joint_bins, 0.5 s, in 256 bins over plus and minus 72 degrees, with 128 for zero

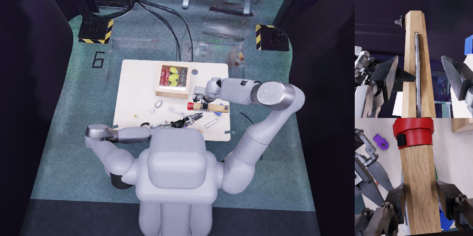R joints 73 67 -128 110 84 -23 -24, 419 -131 185, 5 12 -99, 100 -9 4, 40. L joints 20 -52 71 -97 46 8 -37, 370 -133 167, 41 -90 11, 3 -11 -99, 55. Camera -40 0 1374, 30 1 -95, 4 -100 0

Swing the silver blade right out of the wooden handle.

128 128 128 128 128 128 128 0 127 122 127 131 127 129 130 48
